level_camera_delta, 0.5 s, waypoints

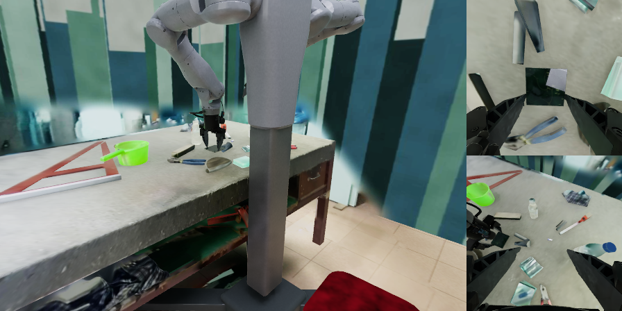R 68 120 1331, -51 83 25, 39 -4 92, 82. L -97 336 1146, -1 100 6, 77 5 -64, 69. Camera 384, 0 31 95, 100 0 0

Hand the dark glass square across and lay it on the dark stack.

R482530442505426495500 L574432505536493501488
